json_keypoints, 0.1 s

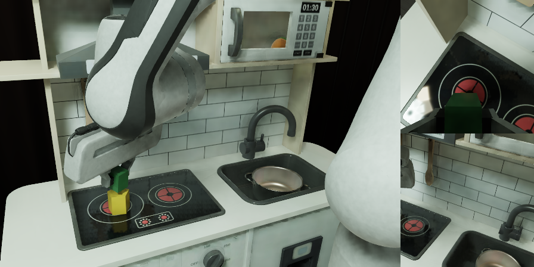R 362 246 78, 13 9 -99, 54 -84 0, 26. Camera -196 347 397, 83 -40 -39, -42 -91 4
{"arm": {"points": [345.7, 235.0, 196.2, 349.3, 265.1, 77.9, 374.1, 226.5, 77.7]}}

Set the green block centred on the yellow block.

{"arm": {"points": [343.7, 233.7, 195.2, 348.1, 261.5, 76.8, 370.2, 226.9, 76.6]}}
